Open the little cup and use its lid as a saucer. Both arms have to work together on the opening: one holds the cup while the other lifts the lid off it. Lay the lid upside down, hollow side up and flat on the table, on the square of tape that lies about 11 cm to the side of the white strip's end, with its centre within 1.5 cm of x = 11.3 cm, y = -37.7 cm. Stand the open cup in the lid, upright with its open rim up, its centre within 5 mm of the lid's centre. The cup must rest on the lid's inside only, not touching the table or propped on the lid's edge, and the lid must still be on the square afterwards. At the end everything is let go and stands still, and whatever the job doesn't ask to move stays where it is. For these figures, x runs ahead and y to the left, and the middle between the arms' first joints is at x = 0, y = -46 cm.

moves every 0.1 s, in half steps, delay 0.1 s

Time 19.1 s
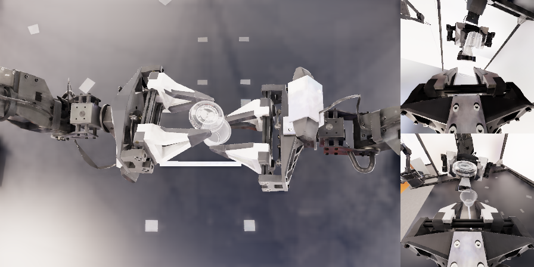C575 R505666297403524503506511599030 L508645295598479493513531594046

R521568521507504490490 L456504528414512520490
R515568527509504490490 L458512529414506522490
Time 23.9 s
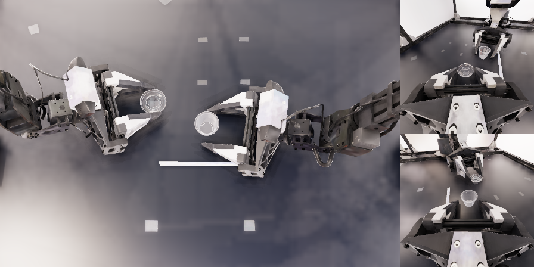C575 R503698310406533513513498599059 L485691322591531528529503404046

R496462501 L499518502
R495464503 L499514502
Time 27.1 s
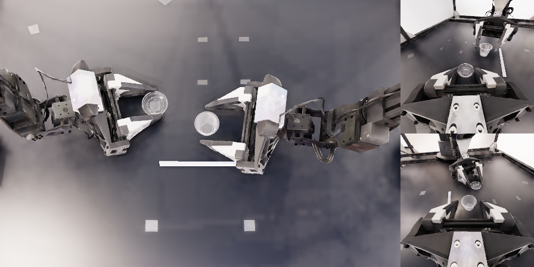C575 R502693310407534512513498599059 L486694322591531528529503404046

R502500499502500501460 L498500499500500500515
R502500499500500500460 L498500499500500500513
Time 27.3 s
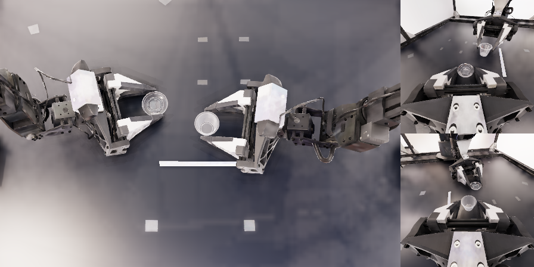C575 R502693311407534513513498599042 L486694322591531528528502404052

R505504497500500500463
R504504499498500499463 L486490498
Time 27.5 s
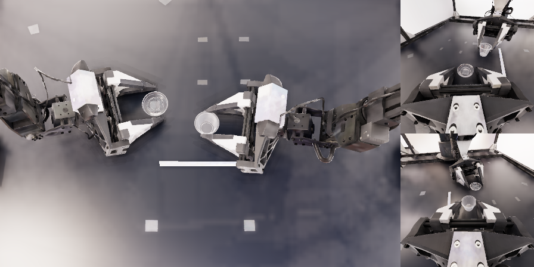C575 R502693311407533513512498599038 L486694322591531528528502404059

R503504497499500498463 L476482495
R505506497 L460466488
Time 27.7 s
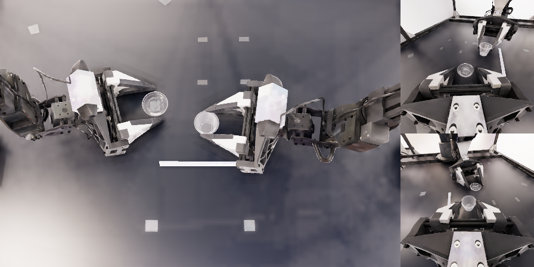C575 R502692311406533513512498599038 L485694322591531528529502404059

R504504499 L450454485
R493482502 L441452480
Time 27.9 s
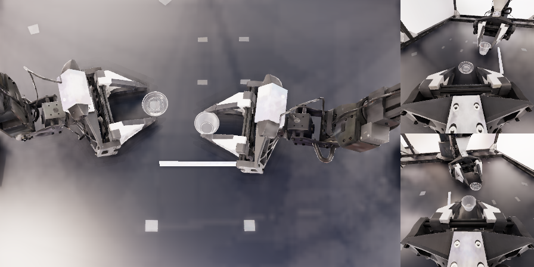C575 R502693311407534513512498599038 L481692321590532528529502404059

R481460507 L437456479
R450454527500504500490 L445462481
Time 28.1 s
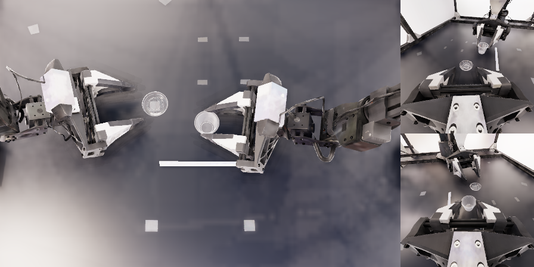C575 R501690311407535512512498599038 L474688319590532528529502404059

R424456544499508502490 L455468484
R406470547499510502490 L473478492
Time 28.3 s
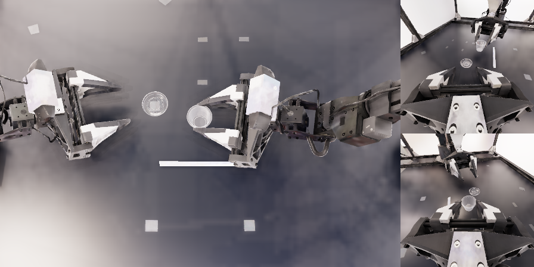C575 R497687313407534513513498599038 L471686318590532528529502404059

R402484546500508500490 L487486494
R416510529 L497492495
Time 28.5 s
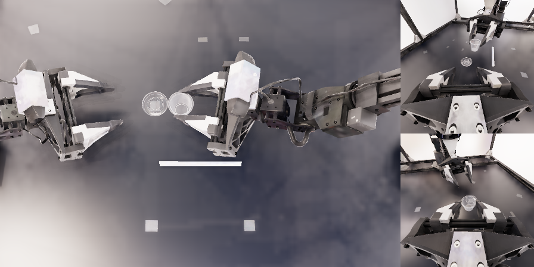C575 R487683318407533517517498599038 L469685318590532529529502404059

R430520518 L499492496
R460520509 L499492496
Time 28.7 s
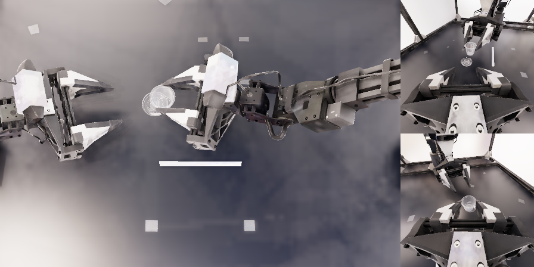C575 R482684320407534517517498598038 L468685318590532529529502404059

R480512502 L499492496
R491508501 L499492496
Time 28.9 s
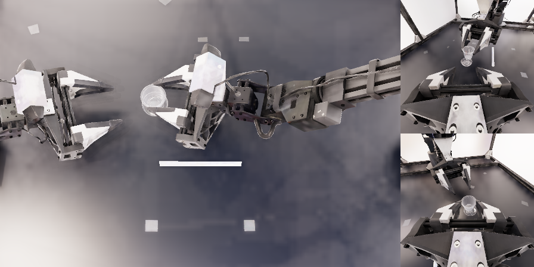C575 R479685321408534517517498598038 L468685318590532529529502404059

R494506500 L499492496
R497506503 L497496495
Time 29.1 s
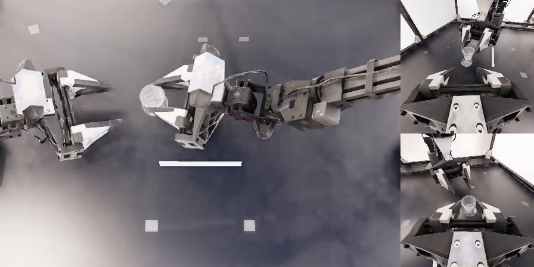C575 R479685321408534517518498598038 L468685318590532529529502404059

R496506501 L497496495
R496506501 L499496496
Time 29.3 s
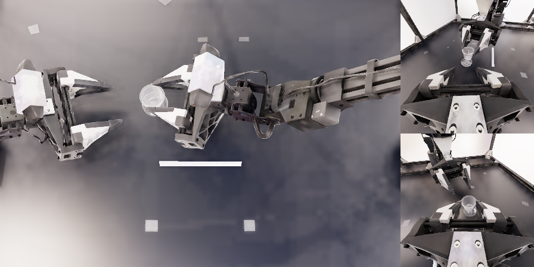C575 R479685321408534517518498598038 L469685318591531529529502404059

R495504503 L499496496
R496504501 L499496496
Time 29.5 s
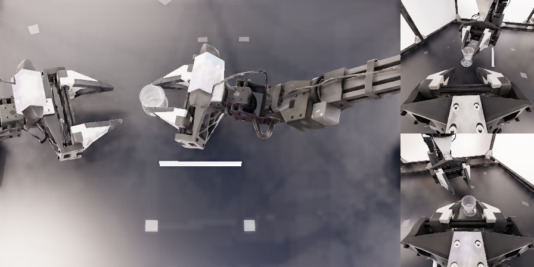C575 R479685321408534517518498598038 L468685318591531529529502404059

R496506501 L499496496
R496506501 L497496495
R496504501 L497496495
R496504501 L499496496
R496504501 L499496496
R496504501 L499496496
R496504501 L497496495
R496504501 L497496495
R496504501 L499496496
R496504501 L499496496
R496504501 L499496496
R496506501 L497496495
R496504501 L499496496
R496504501 L499496496
R496506501 L499496496
R496506501 L499496496
R497510503 L497496495
R498516508 L499496496
R497522510 L499496496
R498528508 L500496494
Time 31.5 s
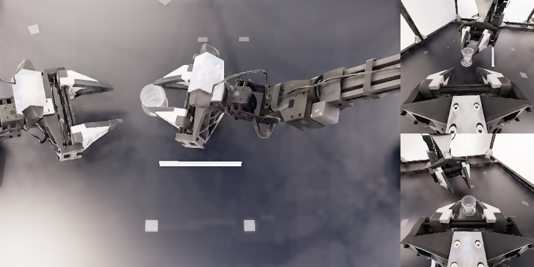C575 R479687321408534517517497598038 L468685318591531529529502404059

R495528503 L499496496
R495526503 L497496495
